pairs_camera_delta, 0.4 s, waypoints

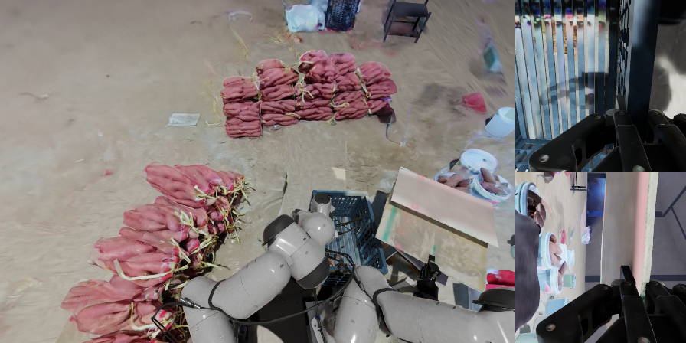R 749 377 1026, 47 -72 50, -4 -59 -81, 8. L 329 334 1302, 13 63 77, -99 3 14, 14. Camera 1508, -1 -62 -79

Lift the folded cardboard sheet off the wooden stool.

R: position x=+0 y=+0 z=+2 rotation rx=+0.1 ry=+0.0 rz=+0.0 grip=-8 | L: position x=+11 y=+1 z=+2 rotation rx=-4.7 ry=-5.9 rz=+3.1 grip=-14
